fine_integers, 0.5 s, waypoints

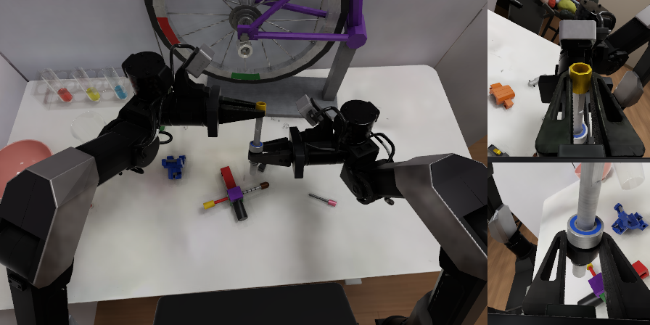R 341 -46 183, 4 100 -6, 86 -7 -51, 26. L 386 -46 257, -8 -100 -1, -86 6 51, 17. Camera 87 -3 696, 42 -3 -91, -7 -100 0
34079,-4613,18264,-14946,-8032,-8167,2581,38578,-4569,25732,13897,-8602,7385,1740

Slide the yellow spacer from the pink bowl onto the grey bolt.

34132,-4624,18243,-14954,-8022,-8160,0,36586,-4105,22339,13915,-8593,7348,0
